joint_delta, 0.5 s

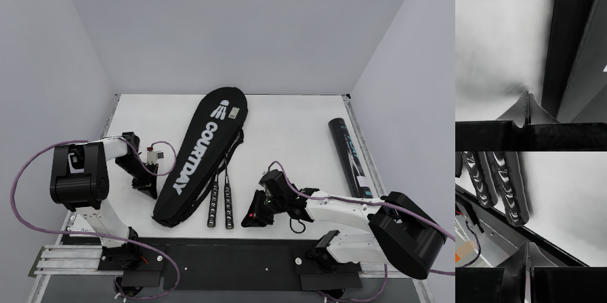R joints 42 72 22 -4 -25 61, 109 -53 47, 9 68 -73, -7 -73 -68, 0. L joints 6 102 54 -51 23 18, 223 275 17, -8 -39 -92, -17 -90 40, 0. Camera -163 -7 854, 57 1 -82, 1 -100 -1

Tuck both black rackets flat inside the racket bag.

R497494494510487500500 L498497486484515499500
